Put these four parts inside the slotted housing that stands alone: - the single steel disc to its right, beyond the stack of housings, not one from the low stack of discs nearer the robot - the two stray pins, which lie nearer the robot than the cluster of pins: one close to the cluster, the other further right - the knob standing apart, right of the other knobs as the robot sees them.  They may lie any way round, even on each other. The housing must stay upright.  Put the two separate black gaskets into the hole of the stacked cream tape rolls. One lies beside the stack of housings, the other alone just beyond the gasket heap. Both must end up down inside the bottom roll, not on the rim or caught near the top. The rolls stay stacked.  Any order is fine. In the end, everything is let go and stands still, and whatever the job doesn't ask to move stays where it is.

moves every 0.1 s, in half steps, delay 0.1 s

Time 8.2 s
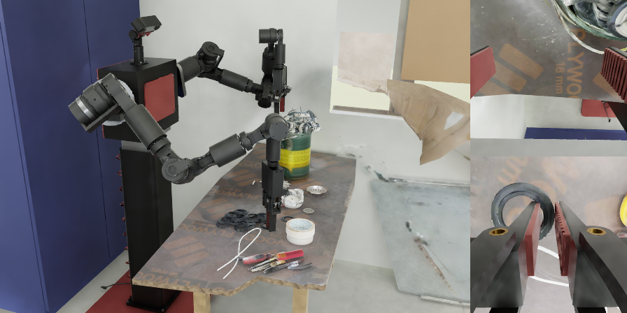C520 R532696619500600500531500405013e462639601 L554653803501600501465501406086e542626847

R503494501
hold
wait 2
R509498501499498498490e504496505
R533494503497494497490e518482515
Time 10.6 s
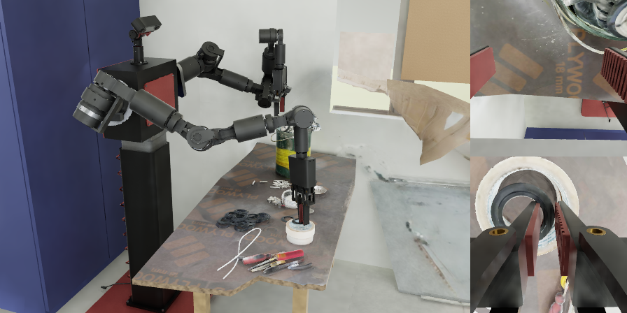C520 R559695621506599489554487417012e476619617 L554653803501600501465501406086e542626847

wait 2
R498506501
R496510500
R497520499
R500526500
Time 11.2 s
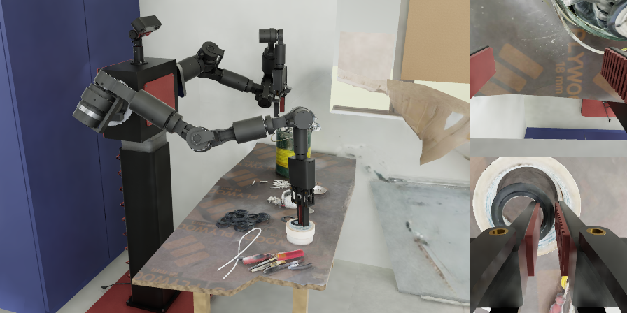C520 R559697621507599489554487417012e476620617 L554653803501600501465501406086e542626847

R498528501
R498530501
R500522500
R497520499
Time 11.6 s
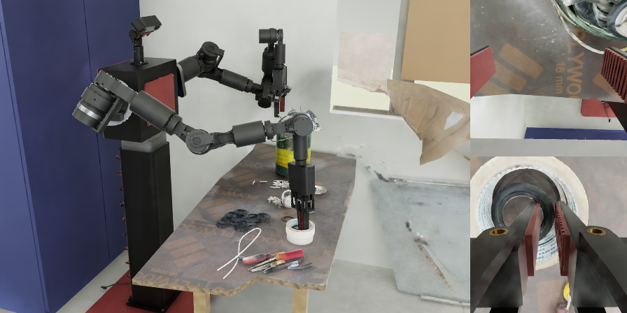C520 R559702621507599489554487417012e475622617 L554653803501600501465501406086e542626847

R498526501
R498530501
R500530500
R499520498
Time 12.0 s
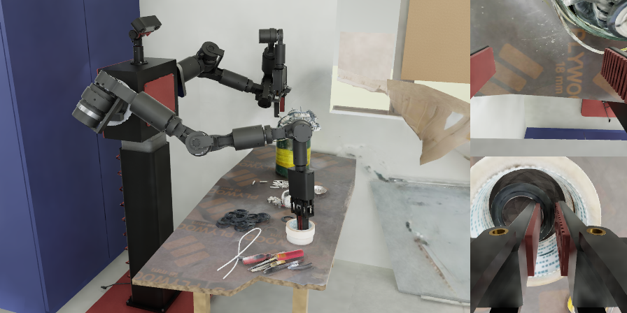C520 R559708621507599489554487417012e475624617 L554653803501600501465501406086e542626847

R498508501500500500514
R498502501500500500506
R500502500500500500505
hold
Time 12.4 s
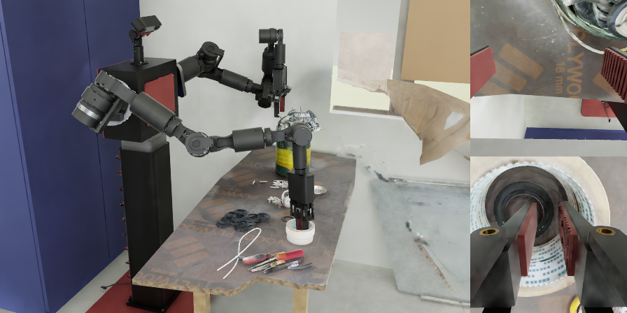C520 R559709621506599489554487417019e474624617 L554653803501600501465501406086e542626847

hold
hold
R498488501
R497476503
R496472506
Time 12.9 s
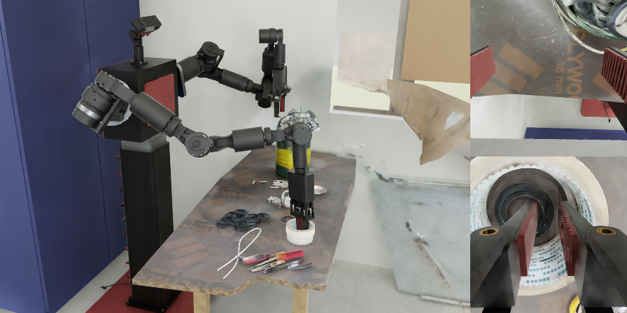C520 R559707622507599489554487417019e474624617 L554653803501600501465501406086e542626847

R498472505
R499478503
R499478503
R498474505
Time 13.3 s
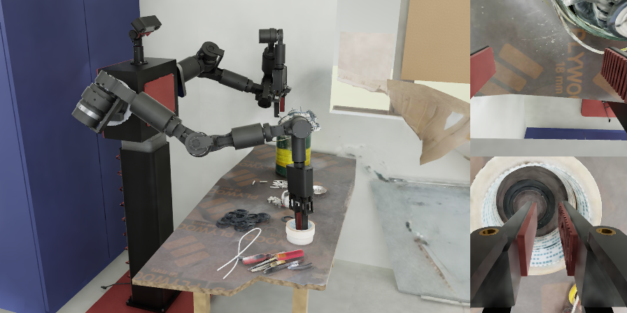C520 R558702622506599489554487417019e475624617 L554653803501600501465501406086e542626847

R498472505
R498472505
R500478504
R501476502500500500511
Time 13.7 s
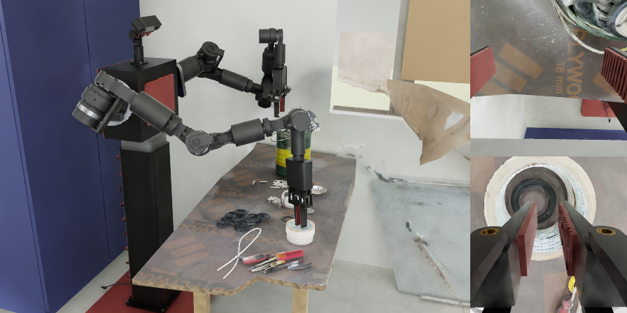C520 R557697624507599489554487417019e475622617 L554653803501600501465501406086e542626847

R500472500500500500511
R500470500500500500508
R502472499
R502470499
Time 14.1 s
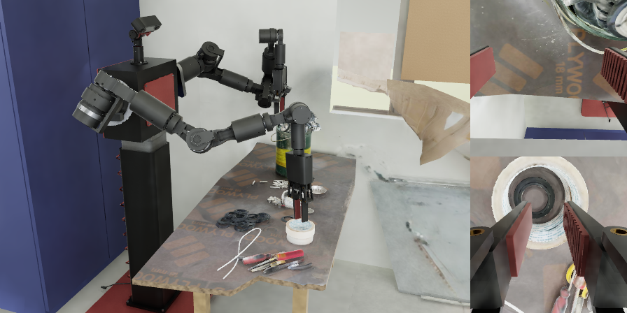C520 R557690623506599488554487417028e476620617 L554653803501600501465501406086e542626847

R500482500
R500494500
hold
hold
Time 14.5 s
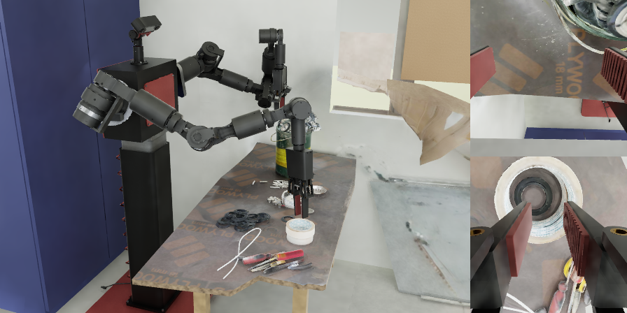C520 R557689625506599489554488417028e476619620 L554653803501600501465501406086e542626847

hold
R494518553505498502500e502500516
R473554668514498508500e501498555
R444576745517498511500e499498584
R440558699512496510500e496498570
R467526589506496504500e497500531
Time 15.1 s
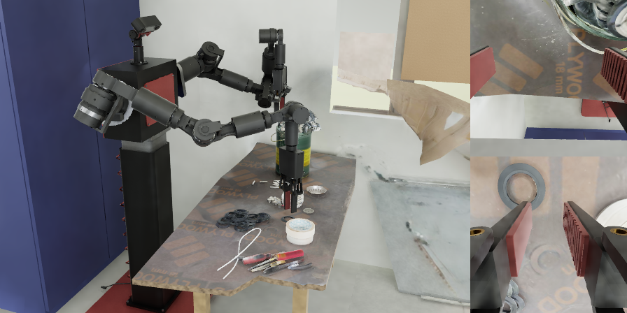C520 R547701663499600499555499417028e476619627 L554653803501600501465501406086e542626847

R494504517
hold
hold
hold
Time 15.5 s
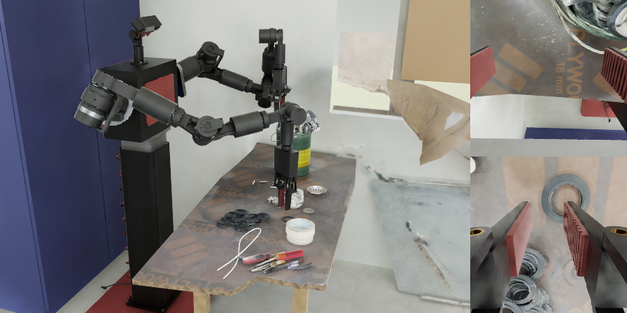C520 R548701664500600499555499416028e476619630 L554653803501600501465501406086e542626847

R503516501e501498508
R506544504e498500518
R506548504e499500520
R500526504e500498513
R499506503
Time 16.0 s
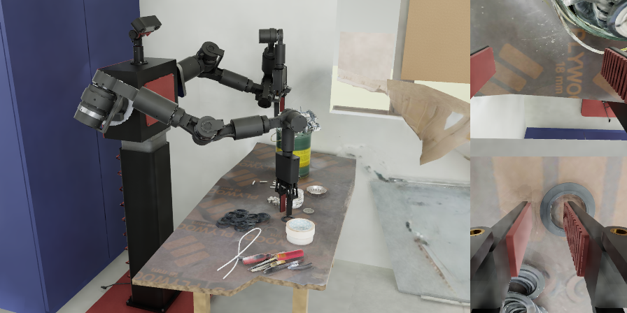C520 R548708664500600499554499416028e476619632 L554653803501600501465501406086e542626847

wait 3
R498506501
R499512503
R499510503
R498510501
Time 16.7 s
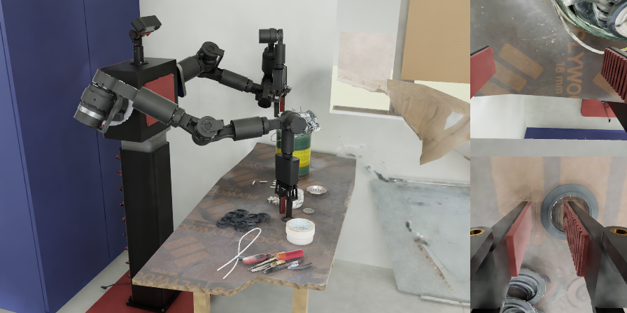C520 R549709665500600500554499416028e476619632 L554653803501600501465501406086e542626847

R500512500
R500512500
R498506501501500502479
R498502501500500500479
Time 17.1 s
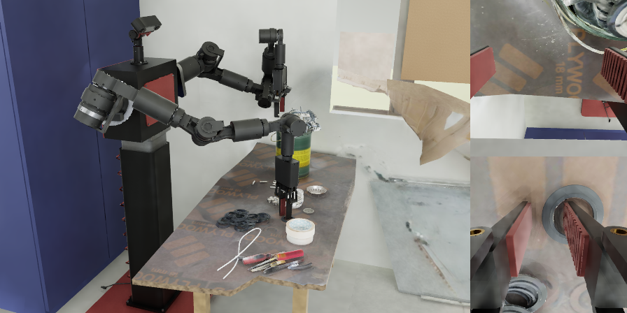C520 R548711666500600500554501416020e475620632 L554653803501600501465501406086e542626847

R501502497500500500487
R499502496498500501495
R499502498498500501495
R501502497500500500495
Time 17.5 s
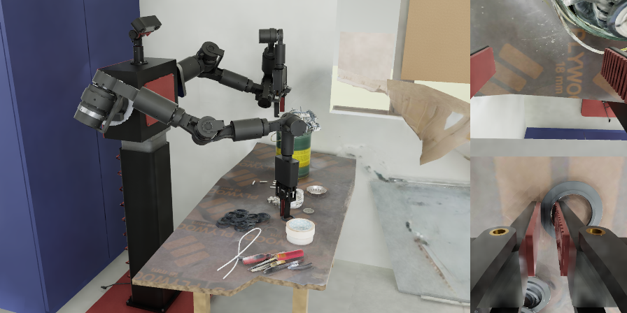C520 R548711666500600500555500416012e476619633 L554653803501600501465501406086e542626847

R499490498
R499478498
R502472499
R500470500
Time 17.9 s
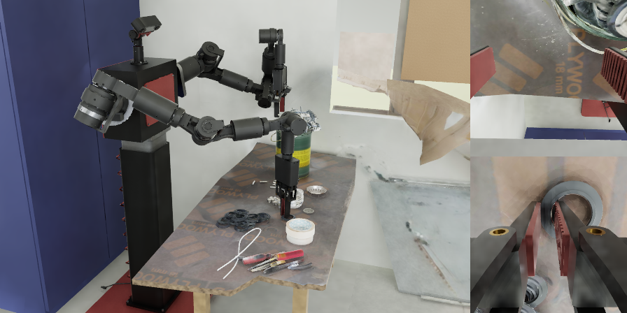C520 R548708665500600499555500416012e476619632 L554653803501600501465501406086e542626847

R500470500
R502472499
R502472499
R500470500
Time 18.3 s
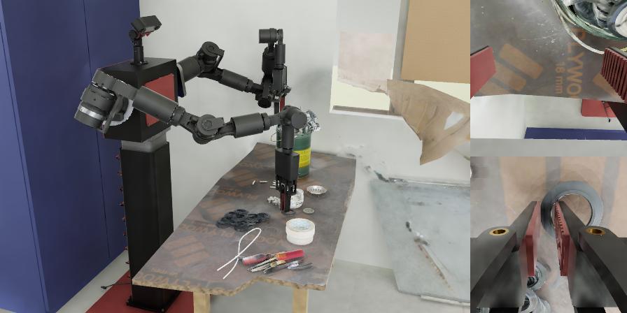C520 R548702665500600499555500416012e477617631 L554653803501600501465501406086e542626847

R500470500
R502470499
R503482501
R501494502
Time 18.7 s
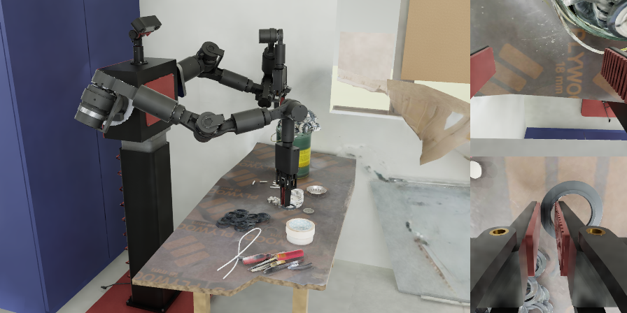C520 R548697665500600499555499416012e477616630 L554653803501600501465501406086e542626847

hold
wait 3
R514492452503518501490e504492477
R542472348513560506490e510476424
R554452271520588508490e510462383
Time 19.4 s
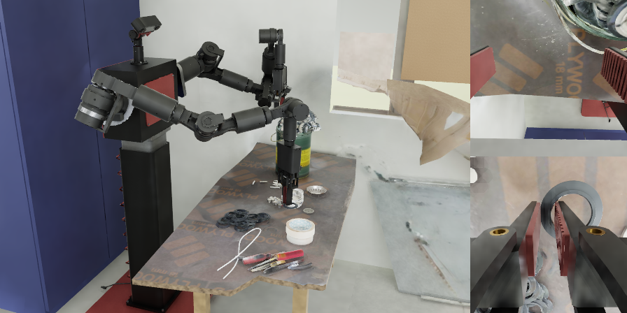C520 R554693646499600506529506405012e478613623 L554653803501600501465501406086e542626847

R538452304517574505490e503466399
R515476409507532502490e499484451
R502494482502506499490
hold
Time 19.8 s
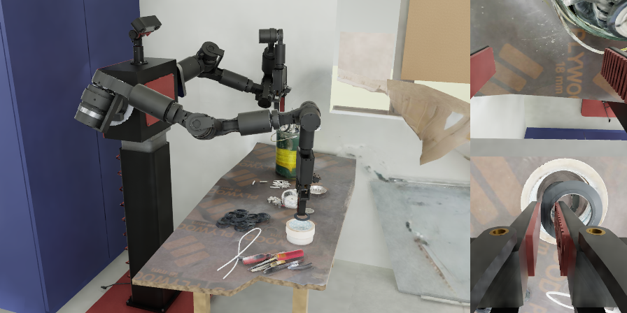C520 R557688628500599511505511401012e479609612 L554653803501600501465501406086e542626847

hold
hold
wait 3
R498514501e498506501
R494542502e494522500
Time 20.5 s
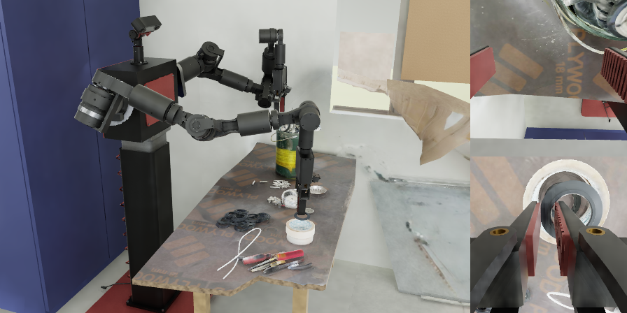C520 R556690628499599511506511401012e478611611 L554653803501600501465501406086e542626847

R492548503e494526500
R494526502e497512503
R500506500
hold
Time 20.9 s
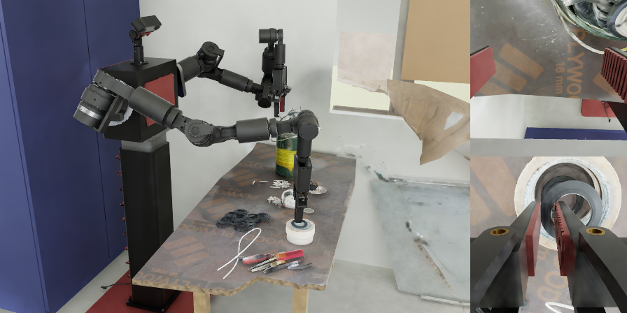C520 R555695628499599511506511401012e477613611 L554653803501600501465501406086e542626847

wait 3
R505504502
R510508503
R507516502
R503522501
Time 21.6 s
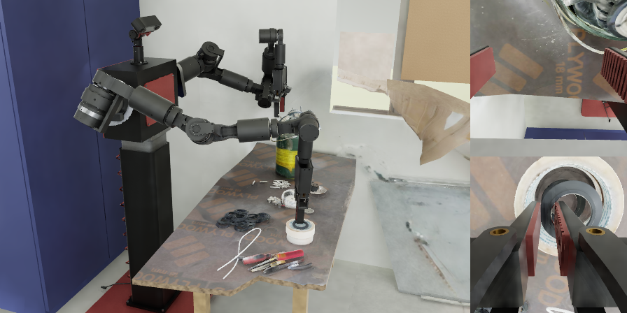C520 R557697628499599512505512401012e478613612 L554653803501600501465501406086e542626847

R498528501
R498530501
R497530499
R499528498
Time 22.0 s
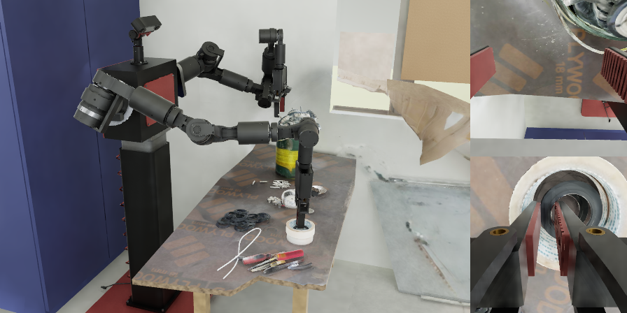C520 R557703629499599512505512401012e478613613 L554653803501600501465501406086e542626847

R500528500
R498526501
R498514501500500500514
R500504500500500500507
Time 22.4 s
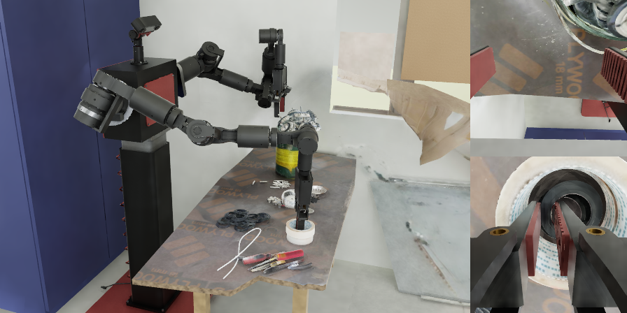C520 R557707629499599512505512401015e478614614 L554653803501600501465501406086e542626847

R500500500500500500505
hold
hold
hold
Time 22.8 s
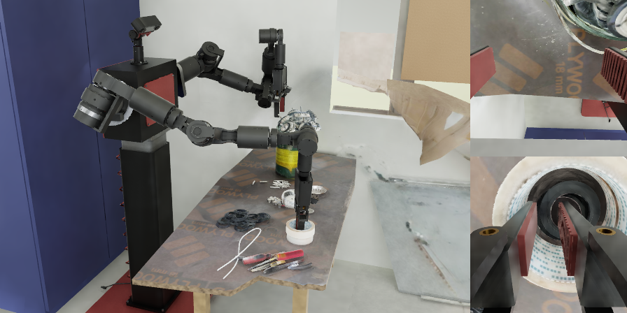C520 R557708629499599512505512401019e478614614 L554653803501600501465501406086e542626847

R501490497
R500478494
R502472493
R501472491
R502472493
R502470493
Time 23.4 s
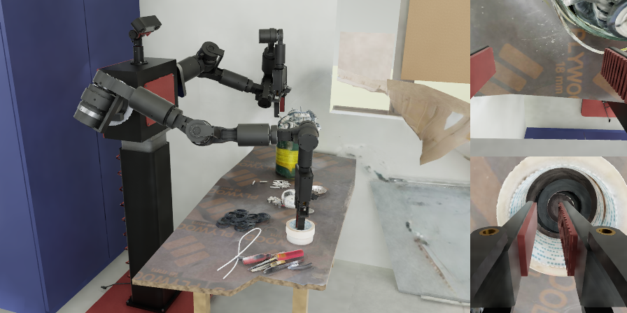C520 R557702627499599511506511401019e478613613 L554653803501600501465501406086e542626847

R502470493
R501472491
R500482494
R501480497500500500528
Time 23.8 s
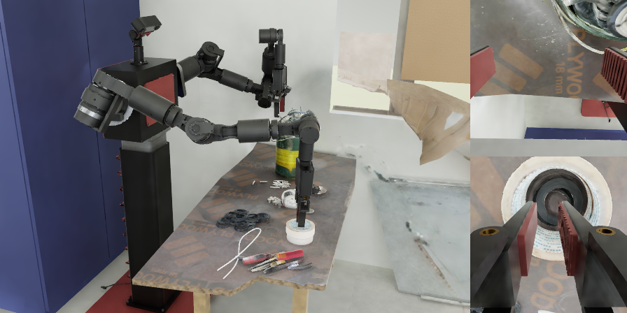C520 R557696626499599511506511401022e478611611 L554653803501600501465501406086e542626847

R501474502500500500528
R500470500500500500520
R502472499500500500505
R502480499
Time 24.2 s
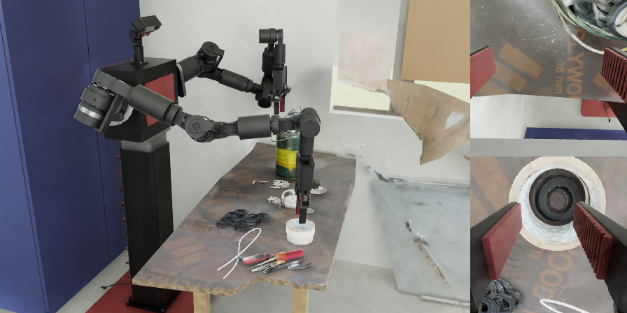C520 R557691626499599511506511401045e478610611 L554653803501600501465501406086e542626847

R500490500
hold
hold
hold
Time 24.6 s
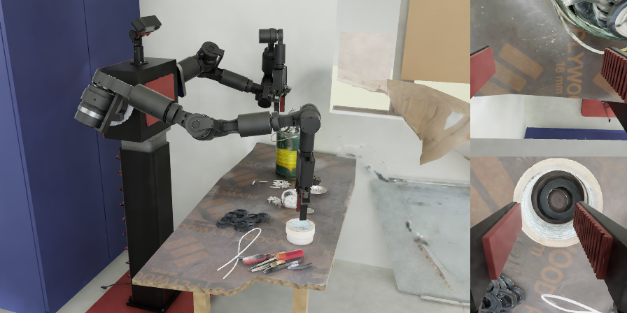C520 R557690626499599511506511401045e479609611 L554653803501600501464501407086e542626846

hold
L497500499500508500500e501502497
L492498496499528503500e501504491
L489496493499542503500e503504486
L492496495499532503500e502504489
L497498497499512503500e502502495
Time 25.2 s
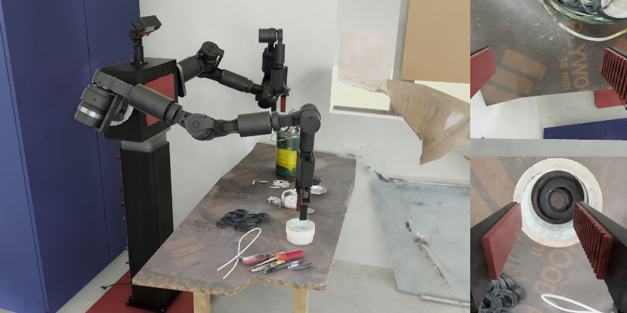C520 R557690626499599511506511401045e479609611 L552652802500600500444500417086e542626845

hold
hold
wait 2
L498500494502502499500e501498497
L490500485502506499500e505490492
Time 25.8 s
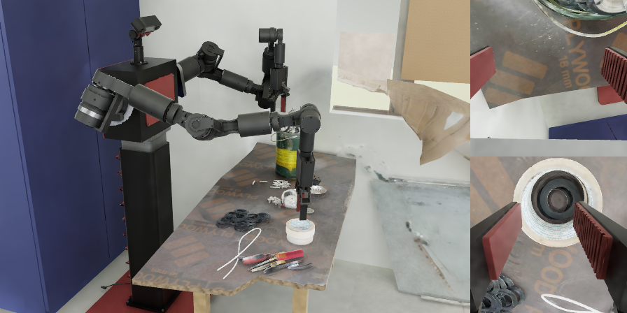C520 R557690626499599511506511401045e479609611 L551652801500600501443500418086e543625843

L480498469504512500500e512482485
L469498458507518502500e519470476
L459500453512522504500e522462468
L449502455515524505500e525454463
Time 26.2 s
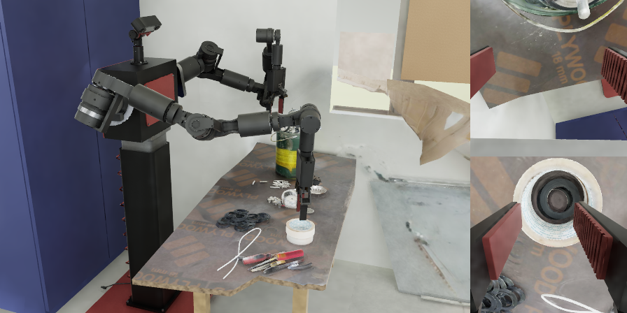C520 R557690626499599511506511401045e479609611 L545652793498600506434503425086e546621839

L440504460517524506500e524448461
L434506471522522507500e523442457
L429510486527520509500e520436456
L428510501529514509500e518434457
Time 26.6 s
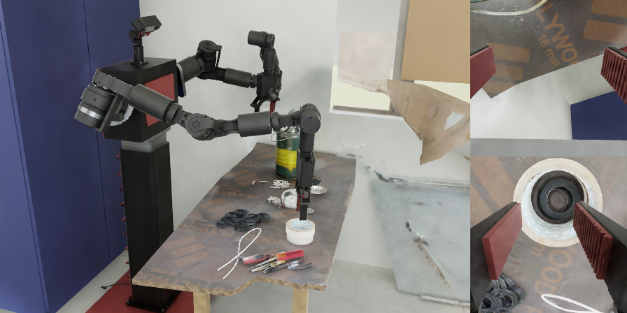C520 R557690626499599511506511401045e479609611 L529654787493597525422510439086e551608830

L429506516533508509500e514432458
L431504528533504509500e511434460
L437500536533500507500e506436466
L444496540533494507500e503440469
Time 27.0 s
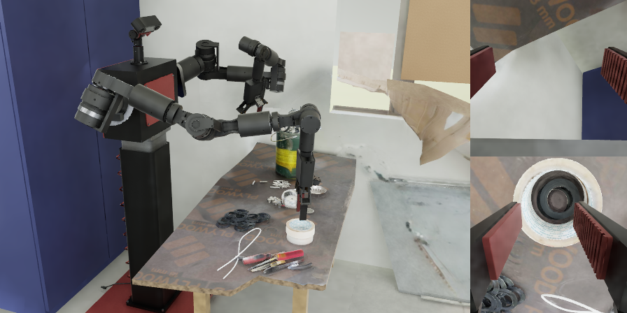C520 R557690626499599511506511401045e479609611 L516655792488588545420518443086e553596823

L451492540530490506500e500446472
L458490535527490503500e500454477
L465490528522490502500e499460479
L475492520515492501500e498472488
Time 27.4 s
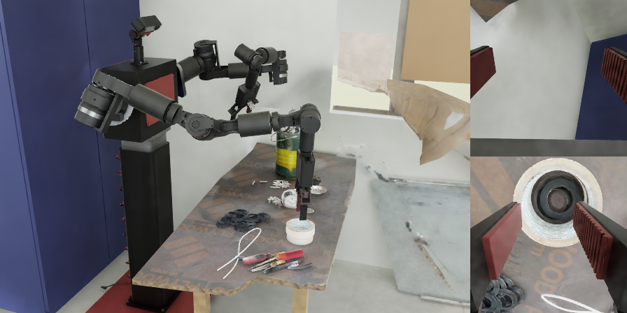C520 R557690626499599511506511401045e479609611 L505653800481577561424528442086e553586818

L487494511509496501500e500484494
L495498504e499494498
hold
hold
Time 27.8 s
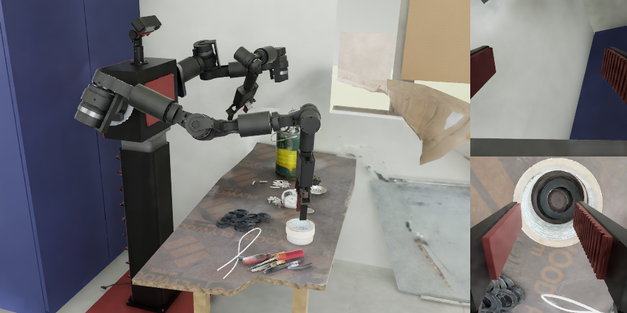C520 R557690626499599511506511401045e479609611 L504653801480575563425529441086e553584816

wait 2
L499504492498498501500e499500498
L495518463493496505500e500502489
L490536427485496510500e498504477
L491552390477494513500e498506467
